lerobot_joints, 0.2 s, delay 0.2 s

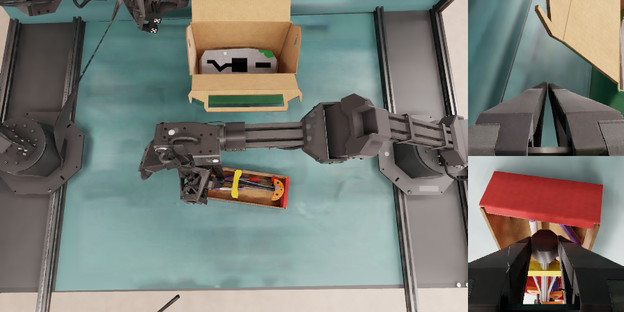R joints 2 61 -58 17 110 11, -70 34 42, -25 -42 -87, 97 -16 -20, 18. L joints 57 3 33 -91 38 115, 309 115 165, 19 -87 -45, -98 -22 1, 0. Camera -137 12 681, 19 -2 -98, 0 -100 2
{"right_j1.pos": 1.6, "right_j2.pos": 61.2, "right_j3.pos": -57.6, "right_j4.pos": 17.2, "right_j5.pos": 110.4, "right_j6.pos": 11.2, "right_grip.pos": 26, "left_j1.pos": 56.5, "left_j2.pos": 2.7, "left_j3.pos": 32.9, "left_j4.pos": -91.0, "left_j5.pos": 38.2, "left_j6.pos": 115.0, "left_grip.pos": 0}

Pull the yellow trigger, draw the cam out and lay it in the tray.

{"right_j1.pos": 5.1, "right_j2.pos": 63.1, "right_j3.pos": -58.9, "right_j4.pos": 10.1, "right_j5.pos": 109.8, "right_j6.pos": 13.9, "right_grip.pos": 0, "left_j1.pos": 56.5, "left_j2.pos": 2.8, "left_j3.pos": 32.9, "left_j4.pos": -91.0, "left_j5.pos": 38.2, "left_j6.pos": 115.0, "left_grip.pos": 0}
